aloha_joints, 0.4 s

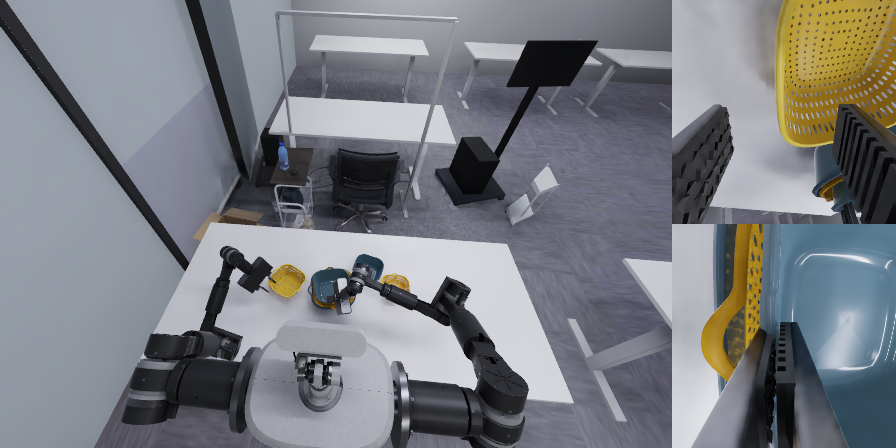R joints -36 86 19 -90 43 85 -31, 438 0 108, 25 26 -93, 93 22 31, 2. L joints -107 -85 103 -112 -39 115 -89, 478 315 118, 1 -46 -89, 83 -49 26, 44. Camera -118 -30 1270, 66 5 -75, 9 -100 2
[-1.865, -1.491, 1.798, -1.957, -0.679, 2.008, -1.557, 0.56, -0.635, 1.506, 0.339, -1.573, 0.746, 1.481, -0.533, 0.03]

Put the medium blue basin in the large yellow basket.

[-1.865, -1.491, 1.798, -1.957, -0.679, 2.008, -1.557, 0.56, -0.654, 1.506, 0.328, -1.552, 0.730, 1.454, -0.542, 0.19]
